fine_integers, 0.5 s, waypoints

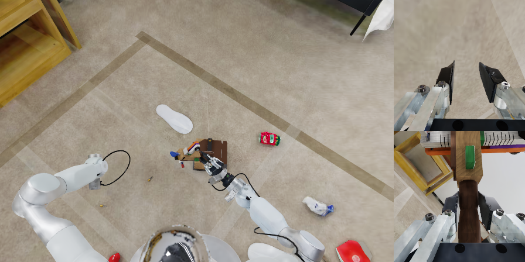R 510 -73 360, 63 72 29, 25 -53 81, 24. L 477 503 129, 15 37 -92, -18 92 34, 32. Camera 80 -30 1531, 43 -2 -90, -1 -100 2
51017,-7261,36007,10837,14478,24186,2360,47710,50303,12867,-2255,29032,5416,3201

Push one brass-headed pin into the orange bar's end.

51025,-7264,35997,10842,14478,24192,0,39437,51406,8610,-9511,30399,2965,3270
